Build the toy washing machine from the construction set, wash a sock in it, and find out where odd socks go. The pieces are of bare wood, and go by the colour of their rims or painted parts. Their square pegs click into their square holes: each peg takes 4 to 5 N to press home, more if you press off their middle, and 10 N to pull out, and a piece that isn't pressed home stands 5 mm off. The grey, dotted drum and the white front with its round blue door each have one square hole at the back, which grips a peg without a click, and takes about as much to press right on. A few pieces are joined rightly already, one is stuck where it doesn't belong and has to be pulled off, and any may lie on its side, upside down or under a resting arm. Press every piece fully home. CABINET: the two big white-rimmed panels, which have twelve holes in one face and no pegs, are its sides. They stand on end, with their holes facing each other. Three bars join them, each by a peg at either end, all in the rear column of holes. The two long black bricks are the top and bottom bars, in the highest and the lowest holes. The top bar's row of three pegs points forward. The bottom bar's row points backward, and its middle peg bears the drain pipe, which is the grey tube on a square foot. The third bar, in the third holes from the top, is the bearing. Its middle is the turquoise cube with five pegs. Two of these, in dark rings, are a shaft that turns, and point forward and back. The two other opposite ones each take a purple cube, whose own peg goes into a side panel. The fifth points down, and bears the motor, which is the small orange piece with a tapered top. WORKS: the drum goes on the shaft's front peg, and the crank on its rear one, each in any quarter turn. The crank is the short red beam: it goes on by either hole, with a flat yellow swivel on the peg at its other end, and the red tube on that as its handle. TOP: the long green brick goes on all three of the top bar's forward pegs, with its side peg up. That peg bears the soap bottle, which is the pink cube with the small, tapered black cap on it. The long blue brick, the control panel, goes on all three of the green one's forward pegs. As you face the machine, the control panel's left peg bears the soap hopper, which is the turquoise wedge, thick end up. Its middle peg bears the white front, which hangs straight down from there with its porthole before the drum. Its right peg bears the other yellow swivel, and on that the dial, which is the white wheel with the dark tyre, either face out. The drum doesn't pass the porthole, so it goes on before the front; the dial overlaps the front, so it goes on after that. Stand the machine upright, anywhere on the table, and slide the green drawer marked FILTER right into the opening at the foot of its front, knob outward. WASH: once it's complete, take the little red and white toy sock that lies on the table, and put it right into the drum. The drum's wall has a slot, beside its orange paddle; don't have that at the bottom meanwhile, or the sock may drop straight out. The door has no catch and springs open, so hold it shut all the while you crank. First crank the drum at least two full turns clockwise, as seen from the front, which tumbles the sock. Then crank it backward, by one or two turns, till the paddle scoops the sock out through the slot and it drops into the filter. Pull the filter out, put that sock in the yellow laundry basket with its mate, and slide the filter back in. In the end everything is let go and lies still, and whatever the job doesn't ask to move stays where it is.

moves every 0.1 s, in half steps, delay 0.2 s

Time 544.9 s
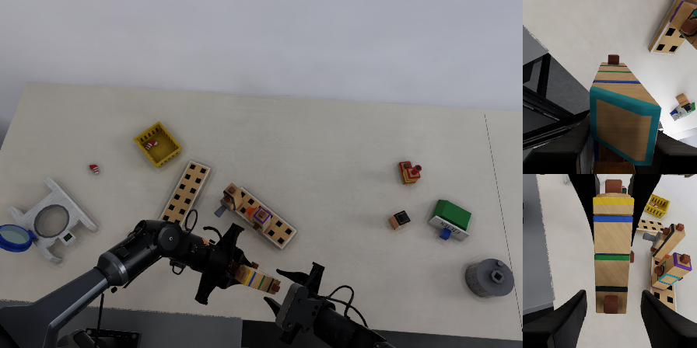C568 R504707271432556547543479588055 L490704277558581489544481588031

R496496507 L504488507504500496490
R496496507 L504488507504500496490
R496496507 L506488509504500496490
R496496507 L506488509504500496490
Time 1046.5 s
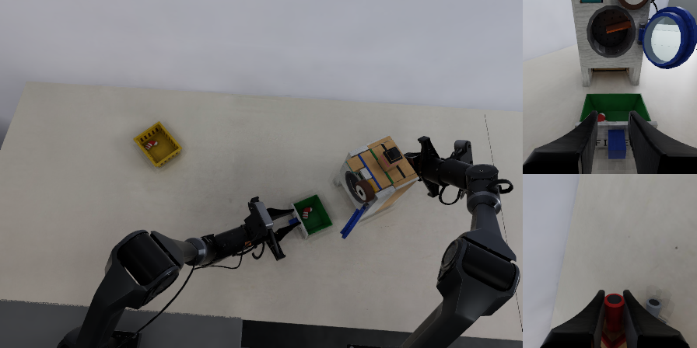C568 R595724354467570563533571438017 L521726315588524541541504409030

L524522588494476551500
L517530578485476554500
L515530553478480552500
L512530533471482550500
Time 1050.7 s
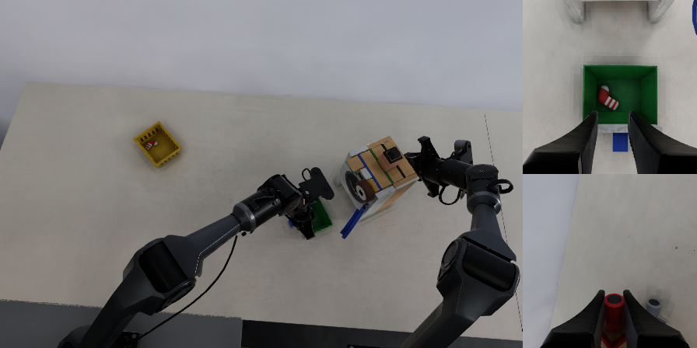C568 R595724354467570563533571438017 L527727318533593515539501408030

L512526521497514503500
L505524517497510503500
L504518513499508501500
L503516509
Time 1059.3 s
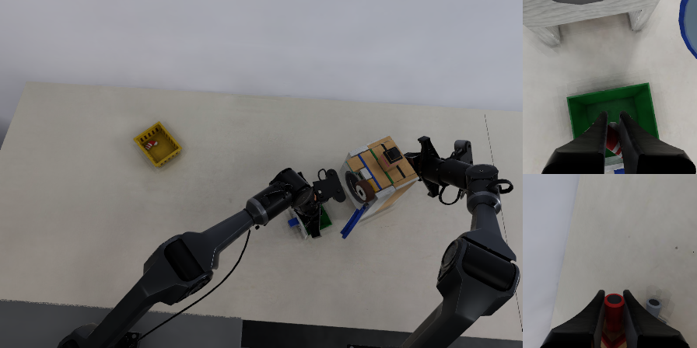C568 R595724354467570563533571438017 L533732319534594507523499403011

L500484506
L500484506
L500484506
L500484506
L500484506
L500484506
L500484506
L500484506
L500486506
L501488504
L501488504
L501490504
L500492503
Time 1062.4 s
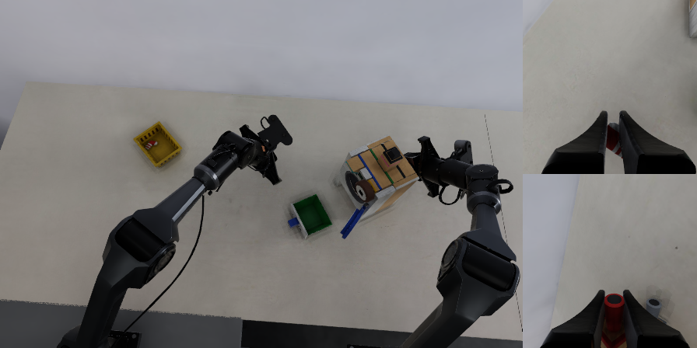C568 R595724354467570563533571438017 L503721355535586537553515416011

L342496575518470502500
L338504565517470503500
L332510551516470502500
L330514540514470503500
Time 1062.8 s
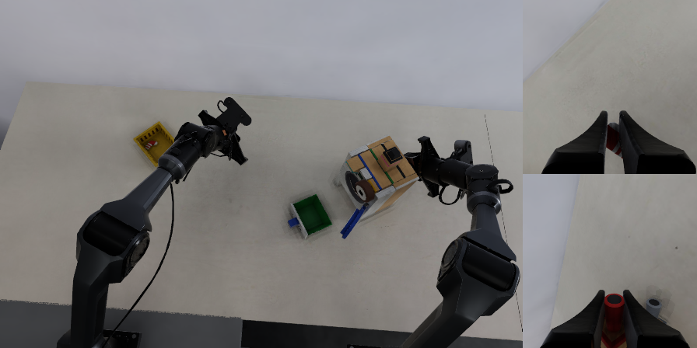C568 R595724354467570563533571438017 L478720368527582550566522428011

L330518526514470503500
L330520514514472506500
L340524505513474504500
L352526496513476504500
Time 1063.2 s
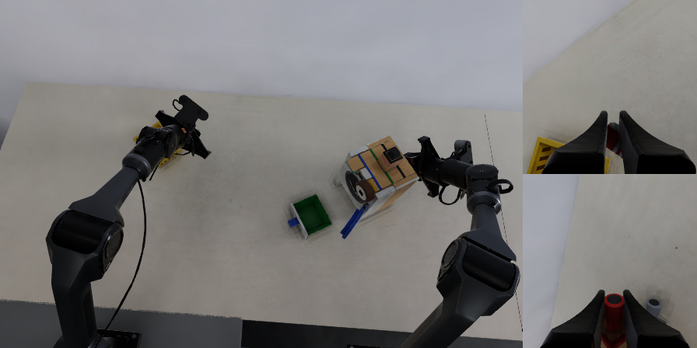C568 R595724354467570563533571438017 L450723373516580558577527442011

L402550497508484503500
L449572502507492502500
L483564505
L497554503
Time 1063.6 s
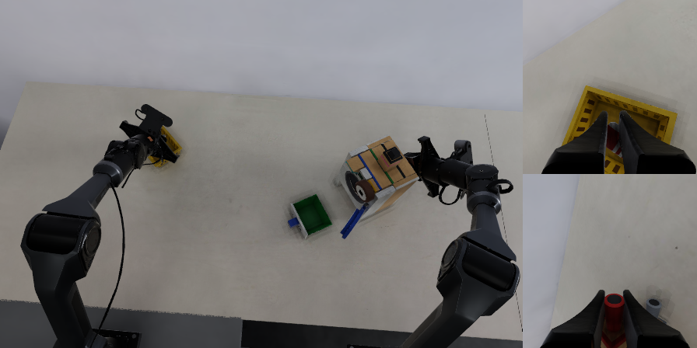C568 R595724354467570563533571438017 L428729372506577563583531453011

L499532501
L499516504
L500512503501500501514
L499512501500500500512
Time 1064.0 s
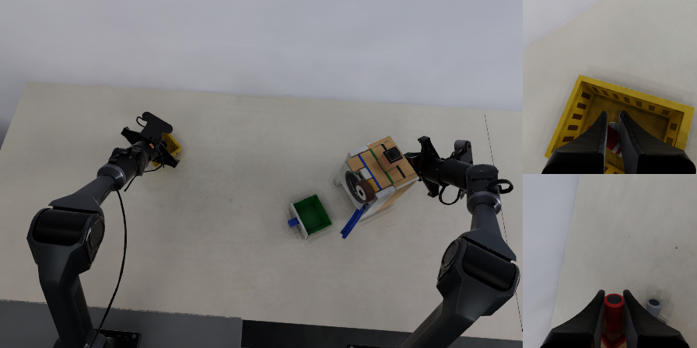C568 R595724354467570563533571438017 L427736372506577564583532454011

L499512501500500500506
L501510501
L501510501
L500512503
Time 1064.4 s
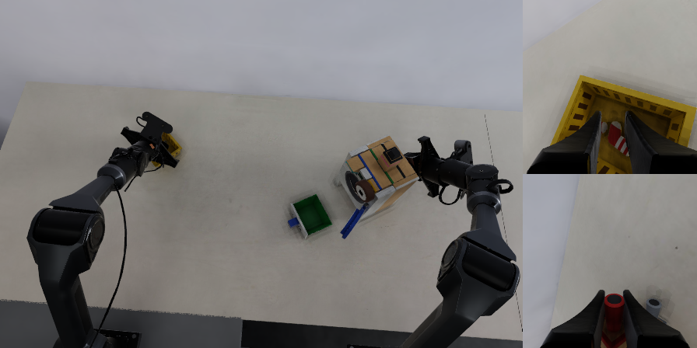C568 R595724354467570563533571438017 L427736373505577564583533454023

L501512501
L501510501
L500510503
L500510503
L501510501
L500510503
L500510503
L500510503
L500510503
L501510501
L500506503
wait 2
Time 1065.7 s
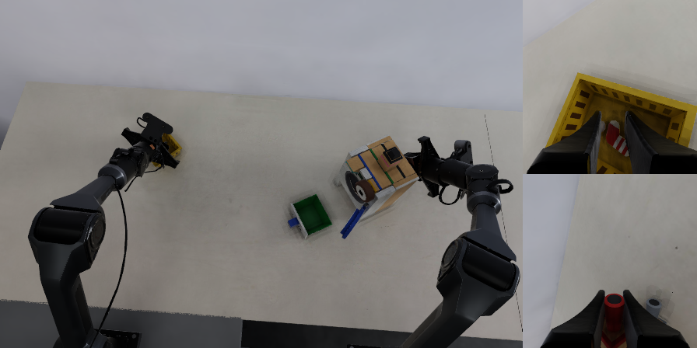C568 R595724354467570563533571438017 L427737372505577563583532454023

hold
L500466503503500500514
L499430501503500500514
L510420496508500500507
L521422493514502500500
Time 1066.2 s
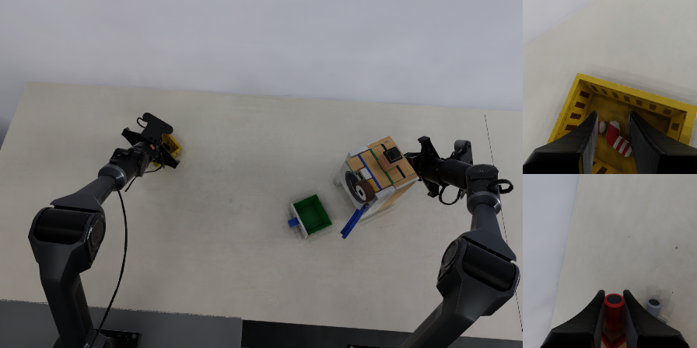C568 R595724354467570563533571438017 L427736372505577563583532454032

L541446482517504495500
L554466473517510492500
L578482454512518483500
L586488450509520480500
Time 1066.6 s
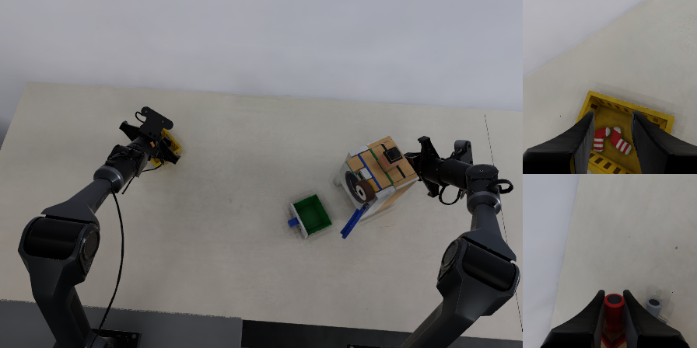C568 R595724354467570563533571438017 L431726371507572569582535455036

L573492457502520482500
L589498439496526476500
L609506417489532472500
L632506397493536467500
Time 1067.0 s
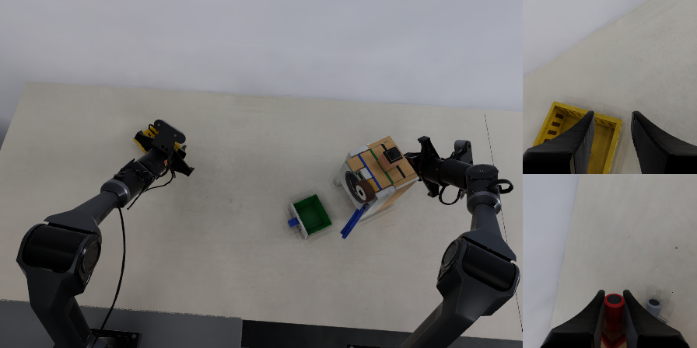C568 R595724354467570563533571438017 L443725364520568570580530448036

L643502392498538466500
L644492396506536466500
L641484402512534463500
L641478405515532463500
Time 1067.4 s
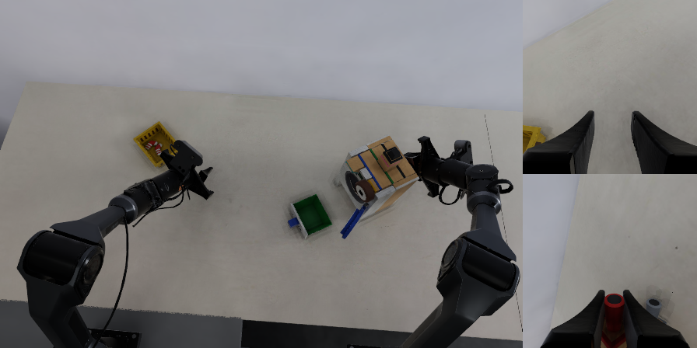C568 R595724354467570563533571438017 L464728348545565561572513432036

L640476406518532463500
L640482403516532465500
L636490399513530465500
L632492397512530466500
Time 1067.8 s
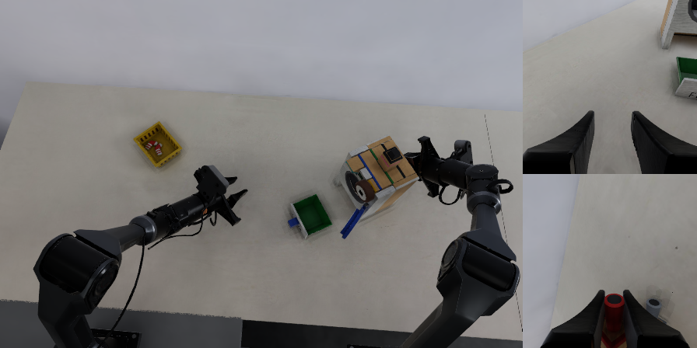C568 R595724354467570563533571438017 L488724332568549554560505420036

L627490396513530465500
L599518424510522473500
L571546450507514482500
L537540481503506492500
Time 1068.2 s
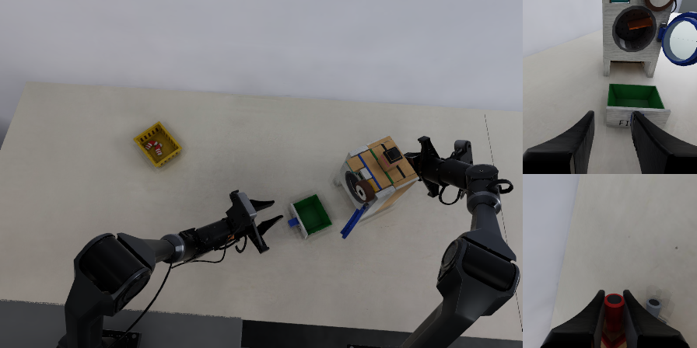C568 R595724354467570563533571438017 L511724315585531543545501411036

L514518495
L504500501
L501494504
L500496503
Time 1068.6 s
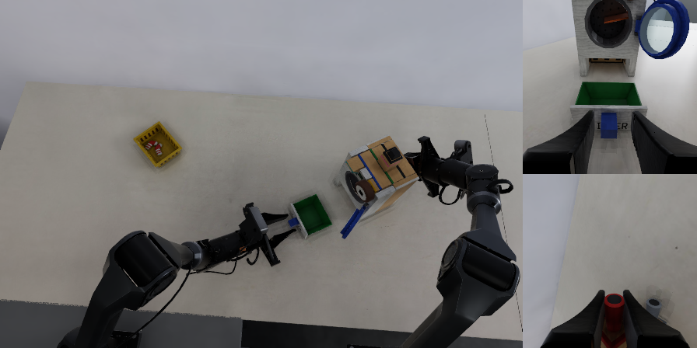C568 R595724354467570563533571438017 L517730311588527539541500409036

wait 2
L506510506
L510518507
L510520507
L510518504
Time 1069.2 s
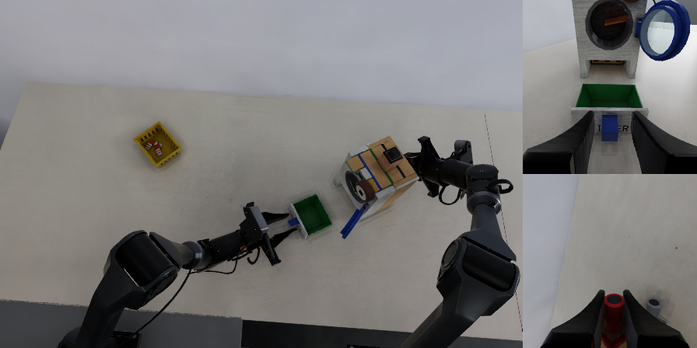C568 R595724354467570563533571438017 L518730311588526540541500409036

L510516502
L510516502
L510514502
L507510502
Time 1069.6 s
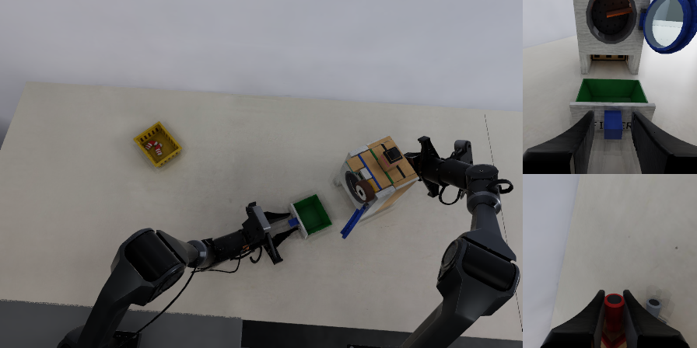C568 R595724354467570563533571438017 L519733312588526540541500409036

L508510503
L510510502
L508508500
L504504499
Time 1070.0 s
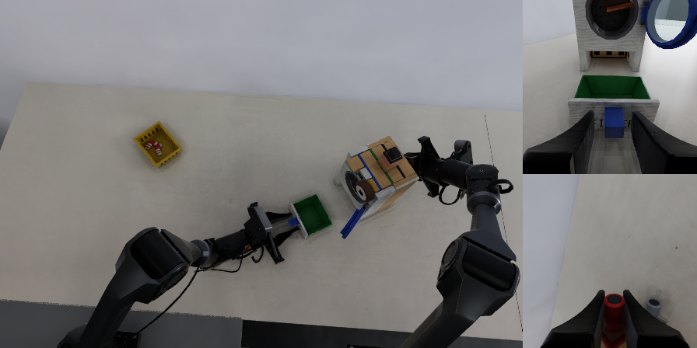C568 R595724354467570563533571438017 L520736313588526540541500409036

L501500499501502499464
L501498499501502499464
L501500499501502499479
L501500499500500500483
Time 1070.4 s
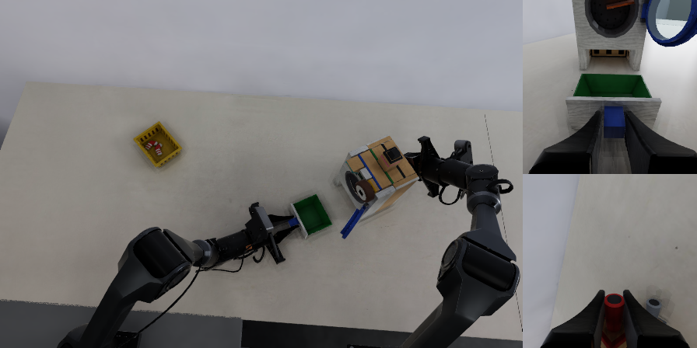C568 R595724354467570563533571438017 L521736313588526540541500409020

L501498499500500500483
L501500499500502500483
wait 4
L515500504500498500490
L530498510
L541498513499496499490
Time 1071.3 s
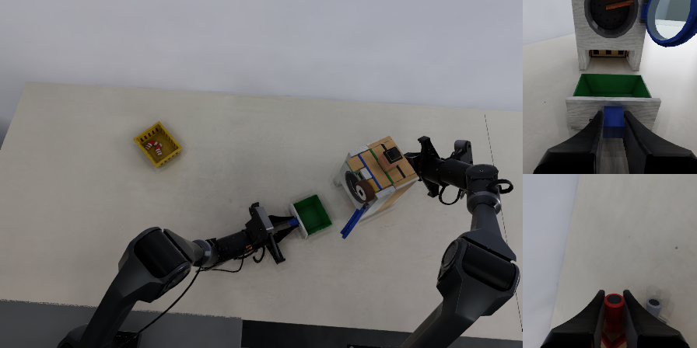C568 R595724354467570563533571438017 L521736313588525540541500409018

L542498515
L542500515499494499490
L538500516499494499490
L528500512499494499490
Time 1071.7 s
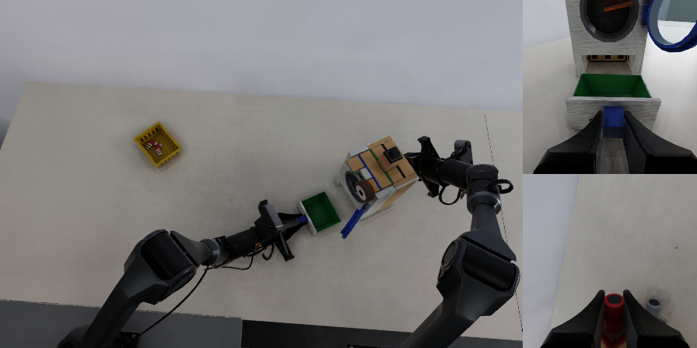C568 R595724354467570563533571438017 L527736315588525541541501409018

L521500510
L520500509
L520500509
L518500507
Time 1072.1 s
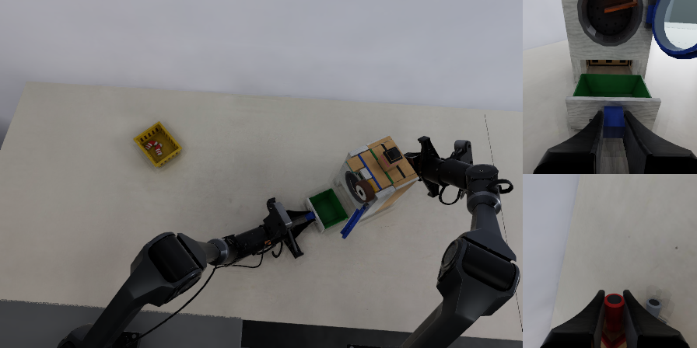C568 R595724354467570563533571438017 L532736317587524542543502410018

L515500507
L514500506
L515500507
L510500504
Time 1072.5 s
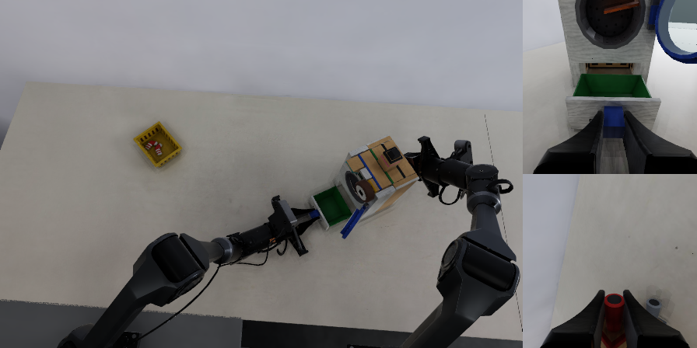C568 R595724354467570563533571438017 L535736319587524542543502410018

L506500503
hold
hold
hold
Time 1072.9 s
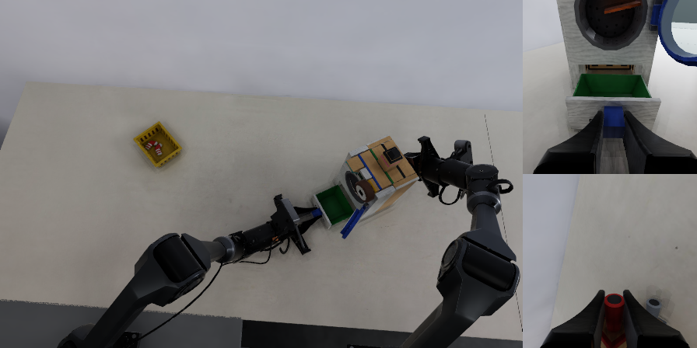C568 R595724354467570563533571438017 L536736319587524543543502410018

L503500500
L504500501496498499490
L508500503
L510500504
L511500506
L511498506
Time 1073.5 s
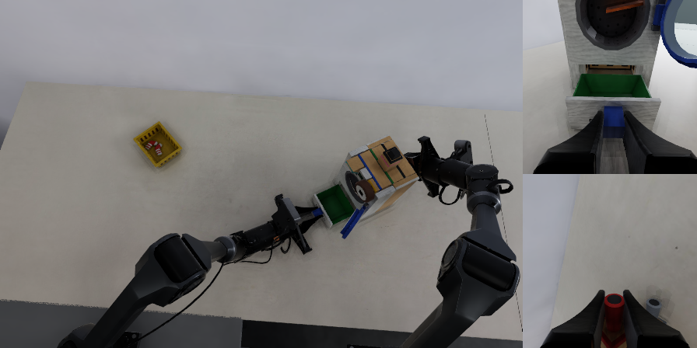C568 R595724354467570563533571438017 L537736320587524543544500410018

L513500504
L513500504
L518498507
L522498509
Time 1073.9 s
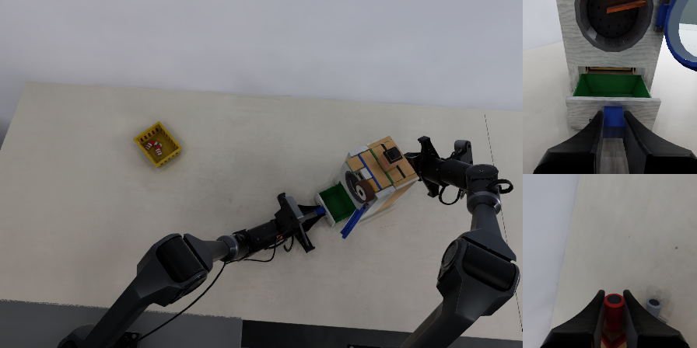C568 R595724354467570563533571438017 L539736321587524543544500410018

L522498509
L521500507
L520500506
L514500506
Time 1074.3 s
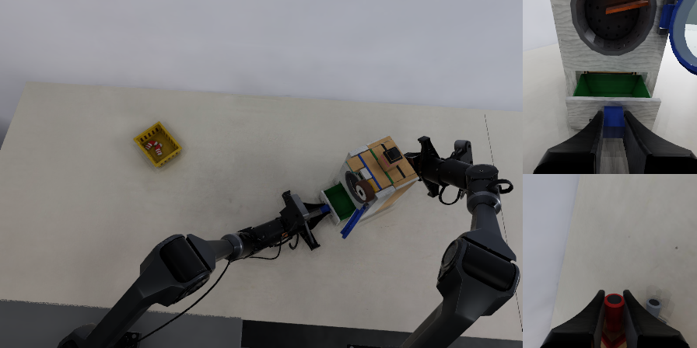C568 R595724354467570563533571438017 L542736322587524543544500410018

L513498504
L514500506
L515498507
L511498506
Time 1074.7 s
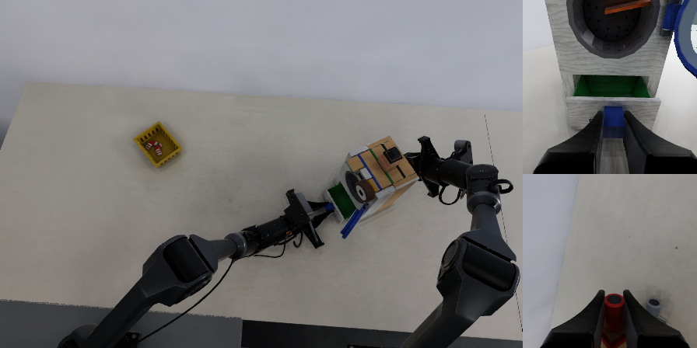C568 R595724354467570563533571438017 L544736323587524543544500410018

L507500502
L503500500
hold
hold
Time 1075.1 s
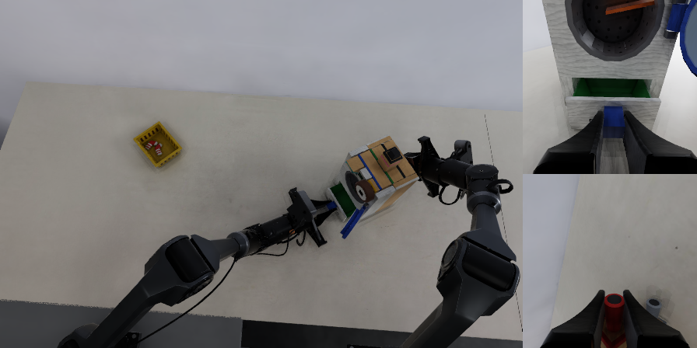C568 R595724354467570563533571438017 L546736324587524543544500410018

hold
L504500501
L507500504
L514498506
L517498506
L524500507
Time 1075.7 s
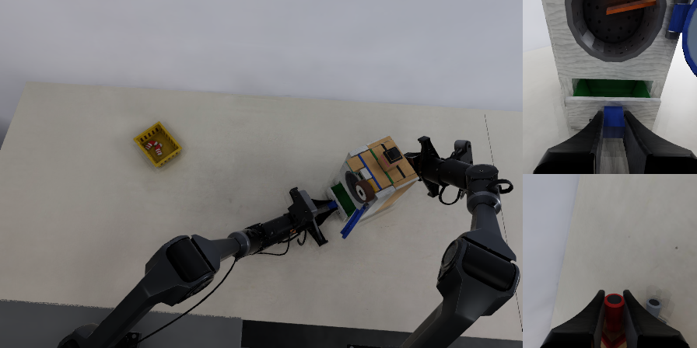C568 R595724354467570563533571438017 L547736325587524543545500410018

L527500510
L521500507
L518500507
L517500506
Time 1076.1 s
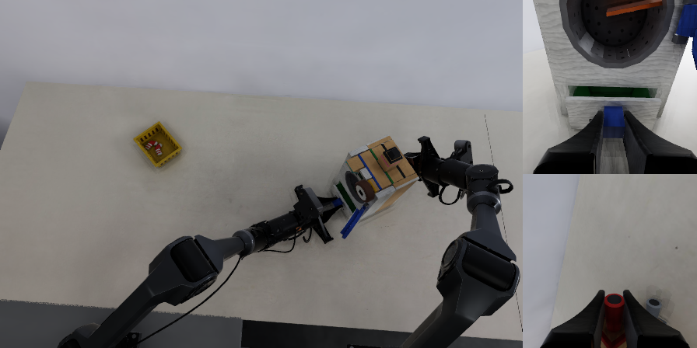C568 R595724354467570563533571438017 L550736327587524543545500411018

L515500504
L514500503
L514500503
L514500503
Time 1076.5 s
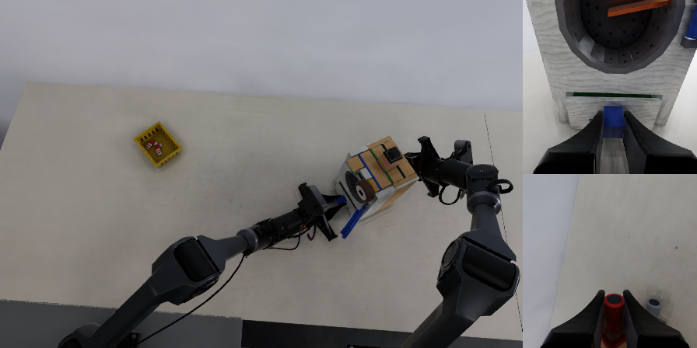C568 R595724354467570563533571438017 L553736328587524544545500411018

L513500502
L507500499
L506500497
L503500497500502500519
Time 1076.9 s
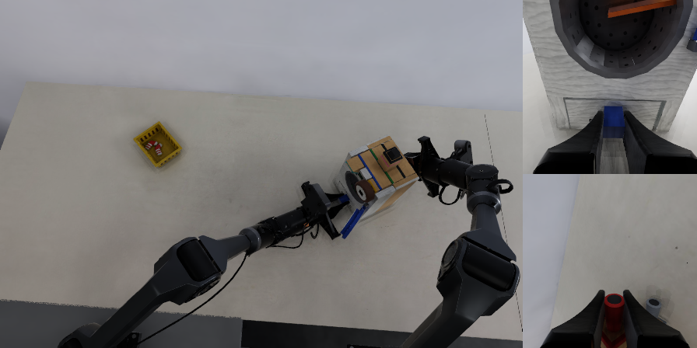C568 R595724354467570563533571438017 L555737329587524544545500411018

L501498496500502500519
L501498496500502500515
hold
hold
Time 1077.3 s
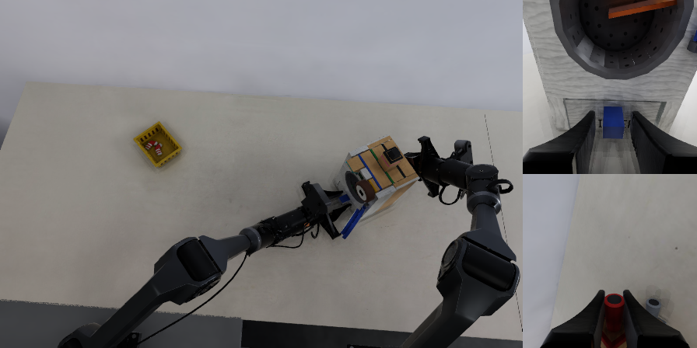C568 R595724354467570563533571438017 L555736329587524544545499411035

hold
R503502500499500501521
R504502501499500501521
R503502500499500501516
R503504500
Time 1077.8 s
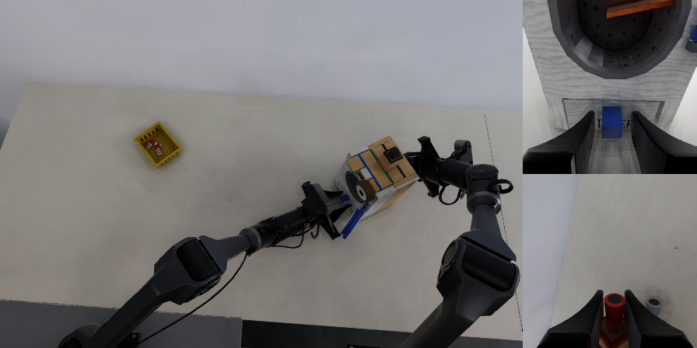C568 R595724354467570563533571438028 L555736329587524543545500411035

R503506500
R503506500
R503508500
R503508500
R503508500
R503508500
R503508500
R503508500
R503508500
R501506499
R501504499
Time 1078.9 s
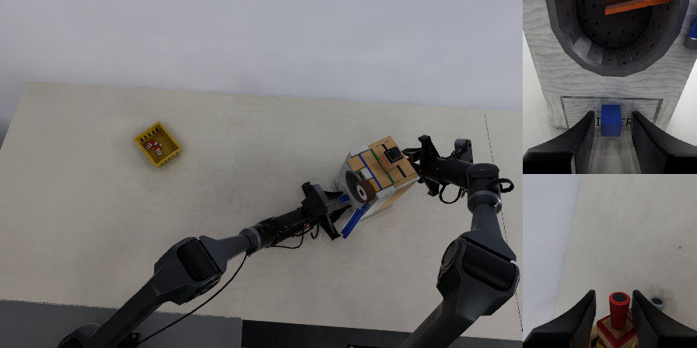C568 R595724355466570563533571438036 L555737329587525543544500410035

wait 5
R504492490 L484498498
R509482480 L469494500500498500500
R516468468 L455488491
R523454458 L446484485
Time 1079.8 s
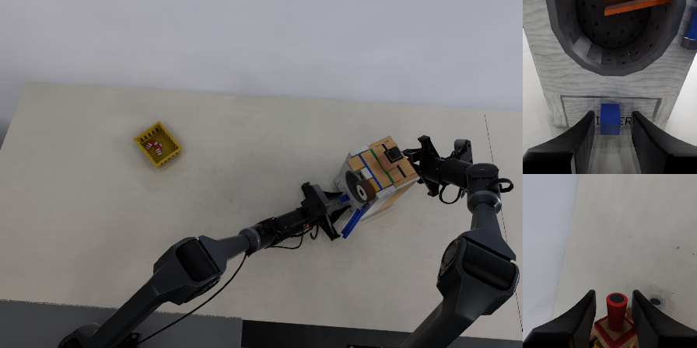C568 R595724354466570562533571438036 L554737328587525543544499410035

R523440461 L441464485
R519432465 L439446484
R513430470 L439430484
R512428475 L441420485
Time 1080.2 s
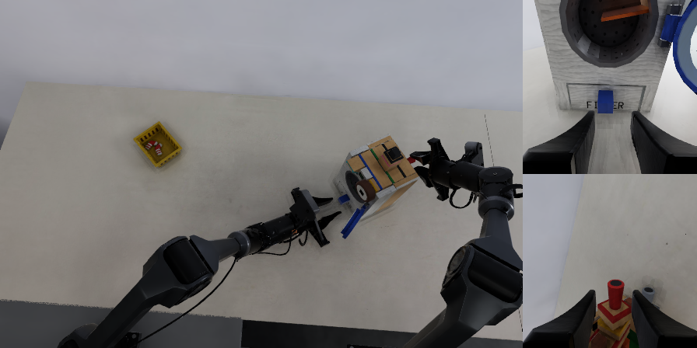C568 R598718349466571562533571438036 L546733323587526542543498410035

R512424478 L441422485
R513422479 L439424484
R510432482 L449440485
R510442485 L461452488
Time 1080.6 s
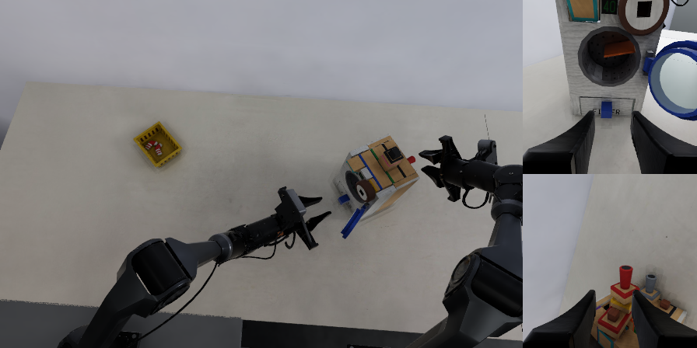C568 R599708346465571562533571437036 L537720319587525543544498410035

R509462489 L477474497
R507476493 L486492503
R506484494 L491504506
R504484496 L493508507
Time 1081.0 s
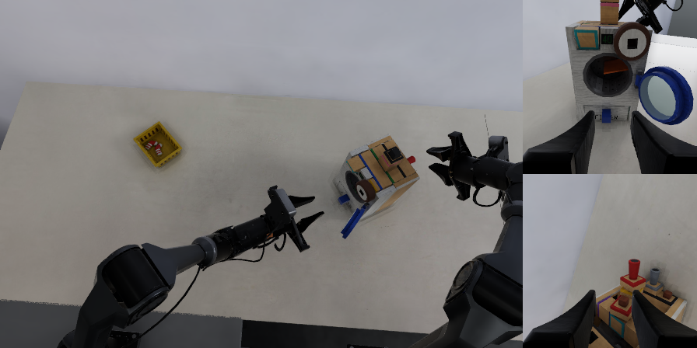C568 R600701344465571562533571437036 L532712316587523543544500410035

R506486497 L493506507
R506486497 L494506508
R506484497 L494506508
R506486497 L494504508
R506486497 L494504508
R506486497 L496506507
R506486497 L496506507
R506484497 L496504507
R504486499 L496504507
R501490499 L496506507
